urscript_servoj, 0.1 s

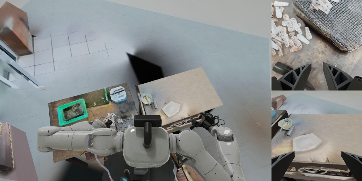R joints 4 50 -32 -122 51 8 34, 258 -395 195, 74 35 -57, 41 -91 -3, 89. L joints 70 1 -12 -130 -69 27 15, 189 254 20, 20 -22 -96, -58 -81 7, 32. Camera -191 49 1347, 50 1 -87, 2 -100 0
servoj([0.0773, 0.8707, -0.5506, -2.1282, 0.8903, 0.1318, 0.6009]) # right
rq_move(2) # right
servoj([1.2194, 0.0139, -0.2024, -2.2655, -1.2060, 0.4758, 0.2677]) # left
rq_move(166) # left

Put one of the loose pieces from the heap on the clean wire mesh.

servoj([1.2095, -0.0662, -0.2101, -2.3398, -1.5068, 0.5014, 0.6403]) # left
rq_move(164) # left
